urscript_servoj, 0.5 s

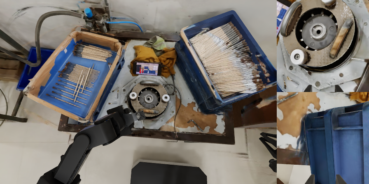R joints -87 61 67 -116 -55 50 50, 512 -180 266, 52 47 -71, 71 22 67, 19. L joints 74 -70 -59 98 79 -39 -64, 558 313 243, 47 -40 -79, -85 -44 -28, 20. Torso joints 100. Base. Camera 457 282 886, 29 1 -96, 9 -100 1
servoj([-1.5164, 1.0691, 1.1634, -2.0271, -0.9513, 0.8723, 0.8727]) # right
rq_move(206) # right
servoj([1.2967, -1.2246, -1.0317, 1.7128, 1.3802, -0.6772, -1.1147]) # left
rq_move(204) # left
set_torso([0.100])
set_base([0.000, 0.000, 0.0000])

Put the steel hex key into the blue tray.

rq_move(203) # right
servoj([1.2552, -1.0833, -0.9983, 1.7753, 1.3415, -0.7577, -1.1419]) # left
rq_move(201) # left
set_base([0.000, 0.000, -0.0002])
